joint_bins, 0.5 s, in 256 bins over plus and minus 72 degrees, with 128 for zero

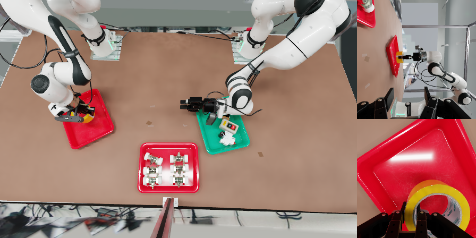R joints 9 16 -5 -131 1 145 5, 522 -493 80, -2 -1 -100, -4 -100 1, 23. L joints 14 47 -43 -113 -91 124 66, 506 40 194, -1 -100 0, 0 0 100, 62. Camera 835 28 936, -32 0 -95, -1 100 0

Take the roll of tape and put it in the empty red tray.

128 129 128 128 128 129 128 0 128 128 128 128 128 128 128 177
